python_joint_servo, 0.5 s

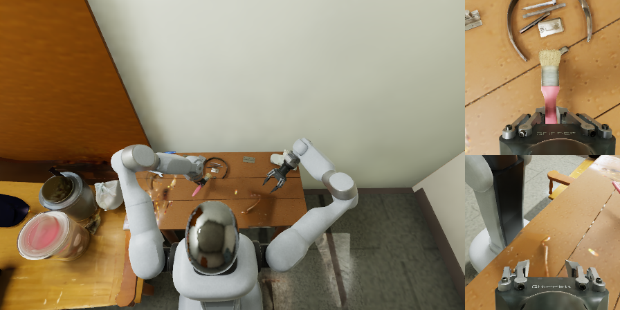R joints 32 40 -95 69 55 34 -87, 411 -264 144, -41 57 -71, 81 58 -1, 56. L joints -49 -74 122 -97 -148 28 -16, 479 103 55, 14 -7 -99, -50 -87 -1, 18. Camera -175 -31 1391, 54 -3 -84, -3 -100 2
right.servo_j([0.551, 0.696, -1.665, 1.198, 0.952, 0.590, -1.526])
right.gripper.move(0.056)
left.servo_j([-0.863, -1.289, 2.137, -1.693, -2.591, 0.494, -0.278])
left.gripper.move(0.018)

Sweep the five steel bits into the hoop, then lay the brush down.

left.servo_j([-0.850, -1.171, 2.141, -1.904, -2.486, 0.273, -0.368])
left.gripper.move(0.000)
